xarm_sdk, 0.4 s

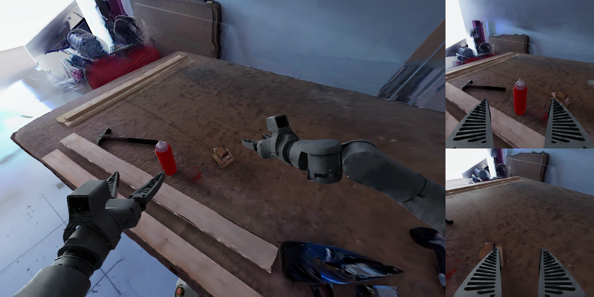R 570 -98 165, 77 28 -58, 34 -94 0, 78. L 353 258 238, 93 0 -36, 1 -100 1, 119. Base. Camera 67 24 660, 68 0 -74, 0 -100 0
right.set_servo_cartesian([569.7, -98.4, 165.3, -179.8, -54.9, 19.8])
right.set_gripper_position(555)
left.set_servo_cartesian([352.7, 257.7, 237.7, 178.7, -68.6, 1.6])
left.set_gripper_position(841)
base.move(0.0, 0.0, 0.0)

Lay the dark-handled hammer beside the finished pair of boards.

right.set_servo_cartesian([569.7, -98.2, 165.3, -179.8, -54.9, 19.7])
right.set_gripper_position(559)
left.set_servo_cartesian([352.7, 257.7, 237.9, 178.7, -68.6, 1.6])
base.move(15.8, 8.5, -2.3)
